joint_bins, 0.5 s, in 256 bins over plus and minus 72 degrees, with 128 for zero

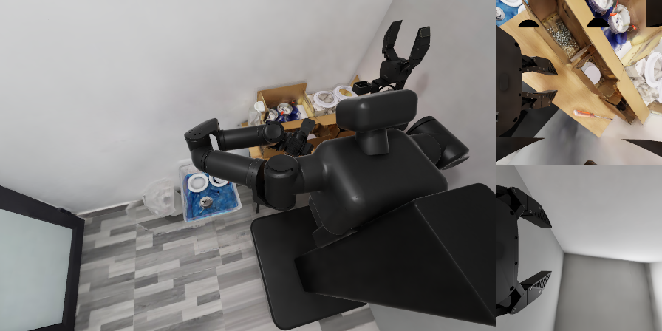R joints -1 -3 -15 -145 87 -10 -20, 328 -240 608, 28 11 95, -96 11 27, 107. L joints 106 128 91 -147 130 35 67, 230 3 97, 23 -37 -90, -72 -68 9, 41. Camera -206 369 885, 49 -11 -86, -23 -97 0

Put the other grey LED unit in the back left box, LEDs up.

128 128 128 128 128 128 128 253 130 102 129 116 121 130 122 100
